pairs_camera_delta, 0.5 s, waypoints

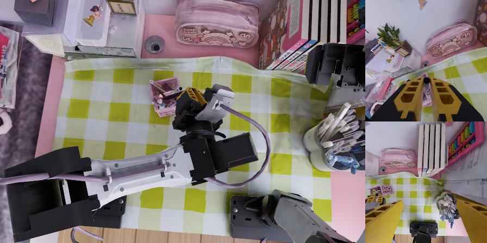R 280 -97 514, 2 -28 96, 100 7 0, 94. L 21 -64 675, -15 -85 51, 85 15 50, 10. Camera 801, 0 -21 -98

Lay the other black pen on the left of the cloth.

R: position x=+0 y=+0 z=+0 rotation rx=+0.1 ry=+0.0 rz=+0.0 | L: position x=+49 y=-16 z=-98 rotation rx=+0.5 ry=+1.6 rz=-0.7 grip=-10
